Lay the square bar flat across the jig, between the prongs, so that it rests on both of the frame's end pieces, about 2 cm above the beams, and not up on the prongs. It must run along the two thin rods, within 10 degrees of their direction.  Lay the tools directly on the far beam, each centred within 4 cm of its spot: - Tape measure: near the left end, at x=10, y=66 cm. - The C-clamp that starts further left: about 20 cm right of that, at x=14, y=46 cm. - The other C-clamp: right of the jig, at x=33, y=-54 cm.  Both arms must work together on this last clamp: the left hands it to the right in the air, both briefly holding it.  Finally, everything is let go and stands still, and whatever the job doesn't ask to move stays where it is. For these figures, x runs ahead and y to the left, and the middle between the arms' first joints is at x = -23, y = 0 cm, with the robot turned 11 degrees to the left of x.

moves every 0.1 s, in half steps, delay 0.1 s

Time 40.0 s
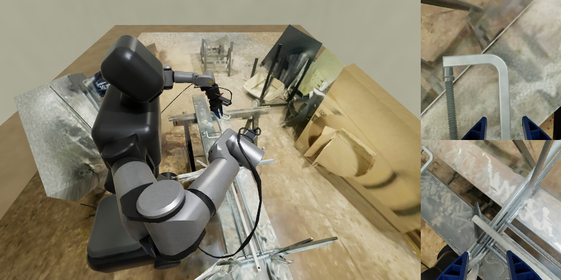C548 R529657367511582556576529442031e485583275 L519707489529594482449500414029e435635495

L502470498
L502468498
L500472498
L502484498e499478508
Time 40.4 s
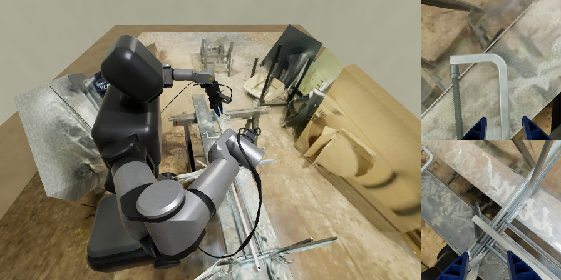C548 R529657367511582556576529442031e485583275 L519702489529594482448500414029e434632496

L500494498e499482506
hold
hold
hold
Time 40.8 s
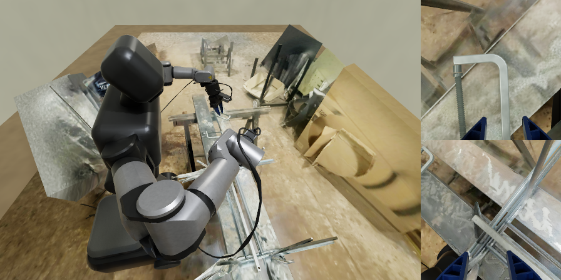C548 R529657367511582556576529442031e485583275 L519700489529594482448500414029e435629497

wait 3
L504500489500506500500e504500499
L509502459498522500500e519496497
L513500423498542500500e536492492
L515500401498558500500e551486489
L513494391498570500500e562480484
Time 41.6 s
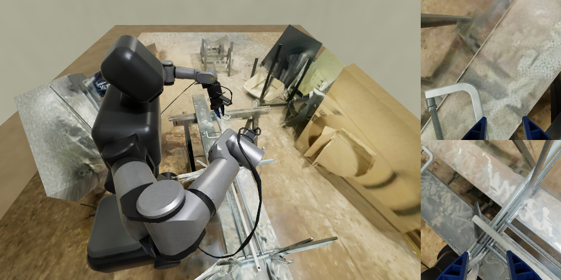C548 R529657367511582556576529442031e485583275 L520700479525594475431499428029e439628496

L506492397500570500500e564474481
L499488411502568500500e560468480
L496488430502560500500e552468481
L496488453502544498500e537472484
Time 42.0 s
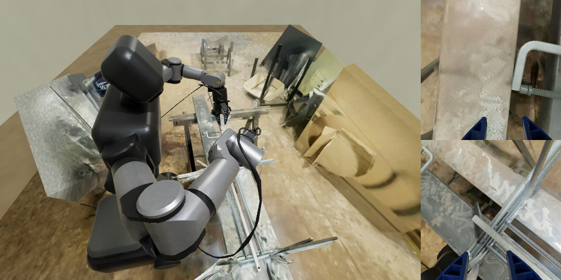C548 R529657367511582556576529442031e485583275 L521699458510593466404499471029e450623493

L496494475502526500500e522482490
L500498490500512500500e511494496
hold
hold
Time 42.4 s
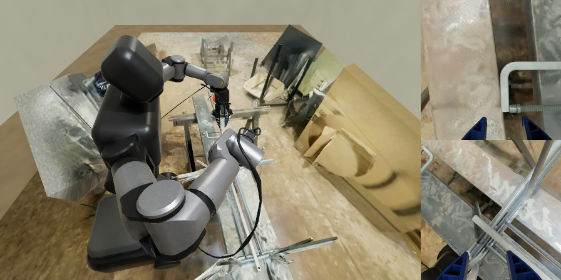C548 R529657367511582556576529442031e485583275 L520697454504594465401500487029e455619491

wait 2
L499510492
L498520486
L499526484
L496526485
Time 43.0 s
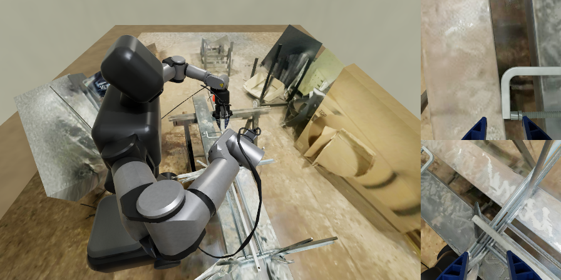C548 R529657367511582556576529442031e485583275 L521699452504594465401500488029e455620490

L497516491
L499516494
L501518492
L499522492
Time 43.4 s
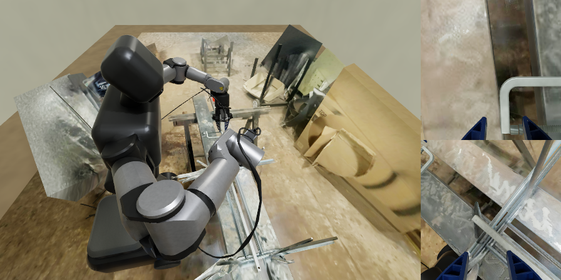C548 R529657367511582556576529442031e485583275 L521703450504594465401500488029e456622489

L499520494
L499518496
L500512498
L500508500
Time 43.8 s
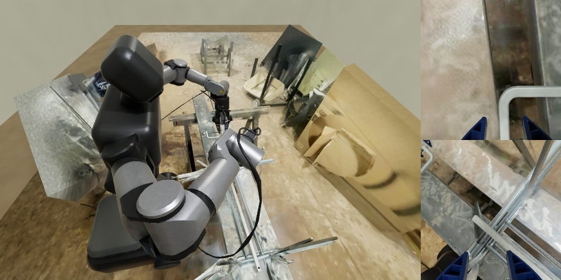C548 R529657367511582556576529442031e485583275 L520706448504594465401500488029e457624489

L500508500
L500506500502498500471
L500504502502498500471e502492500
L500502500500500500485
